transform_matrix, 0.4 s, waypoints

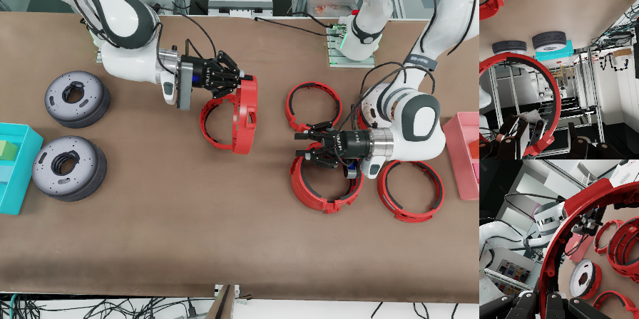R 441 41 415, 5 99 -16, 44 -16 -88, 9. L 591 183 343, -1 -100 -8, 99 -2 16, 49. Camera 881 24 1056, -33 0 -95, -1 100 0
right matrix: 0.896 0.441 0.053 0.441 0.022 -0.163 0.986 0.041 0.443 -0.883 -0.156 0.415; gripper: 0.009
left matrix: 0.165 0.986 -0.008 0.591 0.075 -0.020 -0.997 0.183 -0.984 0.164 -0.077 0.343; gripper: 0.049

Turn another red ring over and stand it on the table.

right matrix: 0.973 0.227 0.038 0.390 0.110 -0.604 0.789 -0.083 0.202 -0.764 -0.613 0.350; gripper: 0.000
left matrix: 0.689 0.724 -0.027 0.534 0.302 -0.320 -0.898 0.250 -0.659 0.610 -0.440 0.313; gripper: 0.048
